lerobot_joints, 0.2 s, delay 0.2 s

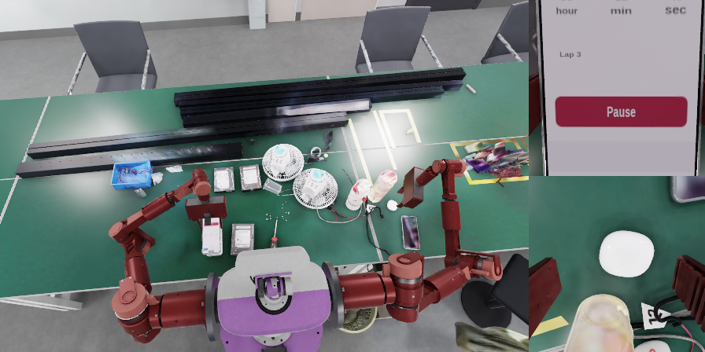R joints 133 -25 -105 -78 69 113 109, 421 -654 74, 3 9 -100, -93 38 1, 68. L joints 24 68 -24 -98 -89 113 106, 364 232 99, -34 0 -94, 0 100 0, 81. Camera -98 21 1300, 50 -3 -87, -9 -100 -1
{"right_j1.pos": 132.9, "right_j2.pos": -25.3, "right_j3.pos": -105.0, "right_j4.pos": -78.1, "right_j5.pos": 68.9, "right_j6.pos": 113.2, "right_j7.pos": 109.4, "right_grip.pos": 74, "left_j1.pos": 24.4, "left_j2.pos": 67.5, "left_j3.pos": -23.9, "left_j4.pos": -97.9, "left_j5.pos": -89.0, "left_j6.pos": 112.8, "left_j7.pos": 105.6, "left_grip.pos": 88}

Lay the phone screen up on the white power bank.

{"right_j1.pos": 126.8, "right_j2.pos": -25.8, "right_j3.pos": -105.5, "right_j4.pos": -79.2, "right_j5.pos": 69.3, "right_j6.pos": 106.8, "right_j7.pos": 110.5, "right_grip.pos": 75, "left_j1.pos": 26.5, "left_j2.pos": 67.1, "left_j3.pos": -22.3, "left_j4.pos": -97.3, "left_j5.pos": -86.3, "left_j6.pos": 110.5, "left_j7.pos": 107.5, "left_grip.pos": 83}
